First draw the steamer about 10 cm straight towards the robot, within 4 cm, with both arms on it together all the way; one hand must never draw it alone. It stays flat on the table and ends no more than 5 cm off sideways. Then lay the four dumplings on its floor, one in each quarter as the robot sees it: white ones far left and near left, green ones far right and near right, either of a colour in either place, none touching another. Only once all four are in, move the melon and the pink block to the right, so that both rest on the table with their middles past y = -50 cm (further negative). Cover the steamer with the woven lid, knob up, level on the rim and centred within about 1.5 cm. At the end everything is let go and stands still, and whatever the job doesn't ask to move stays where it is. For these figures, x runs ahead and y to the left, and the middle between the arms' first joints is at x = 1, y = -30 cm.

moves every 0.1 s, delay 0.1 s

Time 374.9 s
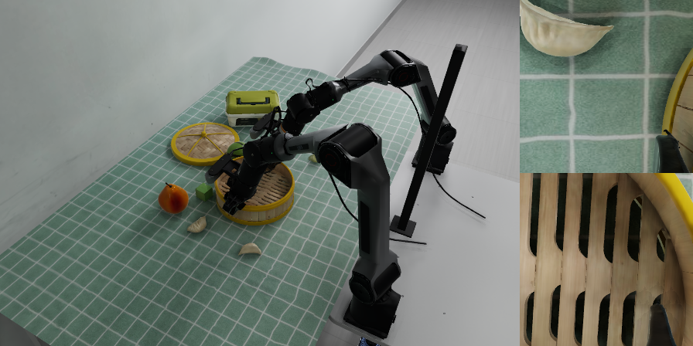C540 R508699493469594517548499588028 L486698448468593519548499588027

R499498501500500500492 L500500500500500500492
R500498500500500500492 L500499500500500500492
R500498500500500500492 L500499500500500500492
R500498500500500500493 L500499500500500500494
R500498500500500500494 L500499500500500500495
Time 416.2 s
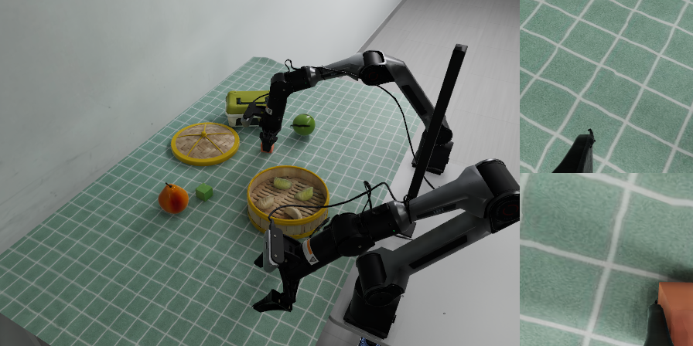C540 R506708524486599504524499597032 L502685380426567501501499600099

R507459502501500507500
R514445503501500510500
R537453508501501506500
R555465513501502501500
R569484517500503497500
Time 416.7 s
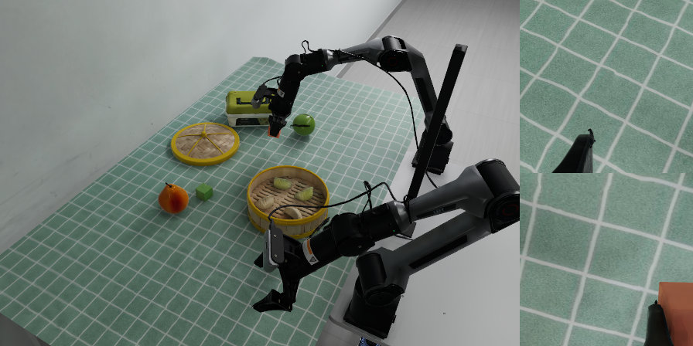C540 R513692525478597505524500597032 L502685380426567501501499600099

R574495518500503496500
R572500517499504496500
R569501516499505496500
R559510514499505497500
R551519512500505498500
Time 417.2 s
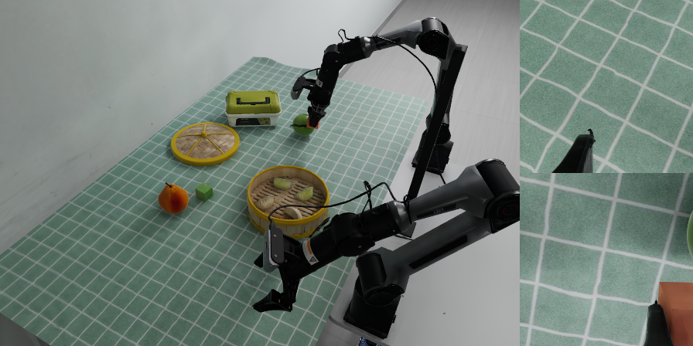C540 R547690533486599505530499595032 L502685380426567501501499600099

R534529508500503499500
R520534505
R507532503
R501529502
R499524501
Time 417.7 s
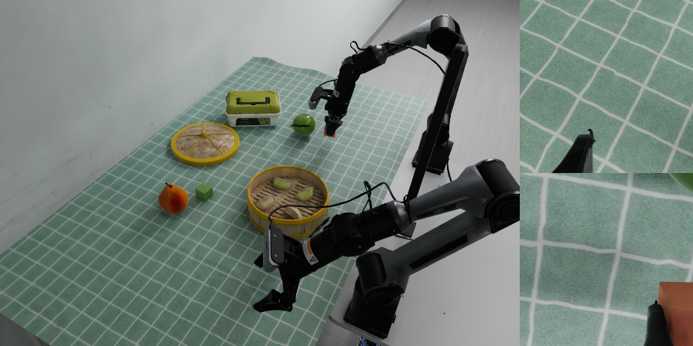C540 R556701535487599506533499594032 L502685380426567501501499600099

R499520500
R500512500
R500507500
R501504499
R501503499
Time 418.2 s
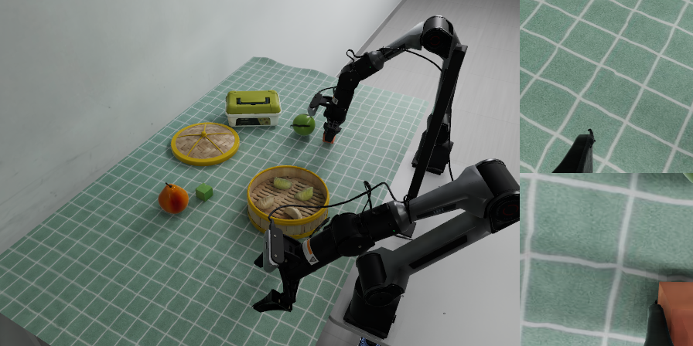C540 R556706535486599506533499595032 L502685380426567501501499600099

R501504499
R501504499
R501503499
hold
hold
hold
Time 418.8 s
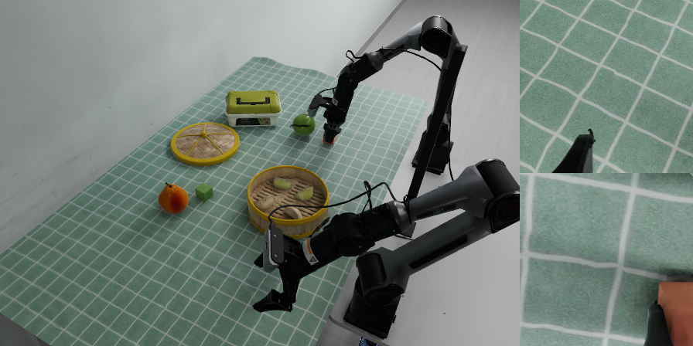C540 R556707535487599506533499594032 L502685380426567501501499600099

R500500500500500500524
R500500500500500500524
R500500500500500500514
hold
hold
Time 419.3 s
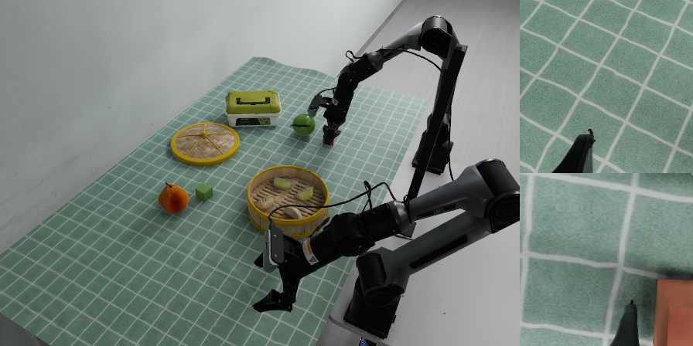C540 R556707535487599506533499594054 L502685380426567501501499600099

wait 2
R500489500
R500477500
R494458499
R486442499
R463445498502497506500
R445455495503494511500
R429471494504492516496
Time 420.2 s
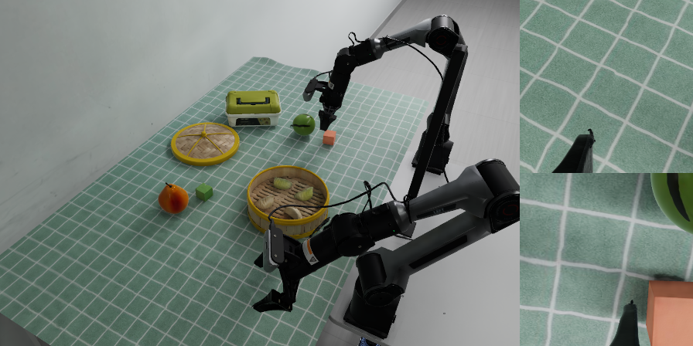C540 R546690535481598507530499595054 L502685380426567501501499600099

R423483494505492516500
R419488494505493518495
R416488494505493519500
R415487495504494520500
R415486495504494520500
